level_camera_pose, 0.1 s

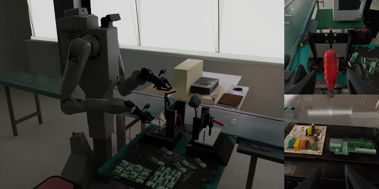R 75 816 1653, 82 43 -37, -42 1 -91, 35. L 183 542 1603, 80 39 -46, -51 1 -86, 44. Camera 931, 0 34 94, 100 0 0
R519704663582543463458501409035 L546636651580539454449501414044

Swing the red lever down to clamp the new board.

R510700655582544463459500409041 L552637647580538453449501414035
